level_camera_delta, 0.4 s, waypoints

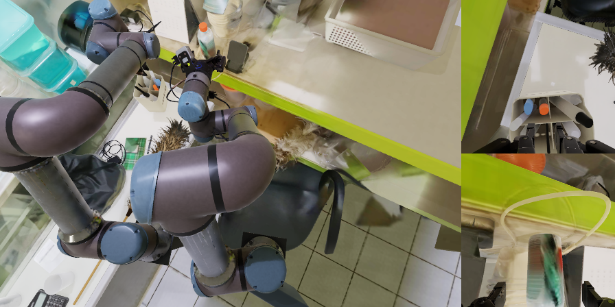R -139 690 597, 5 35 94, -100 0 5, 87. L -439 839 646, 1 100 1, -19 1 -98, 26. Camera 1077, -7 95 29, 100 7 0

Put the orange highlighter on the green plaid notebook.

R580470380500498500501 L500556500500500500499
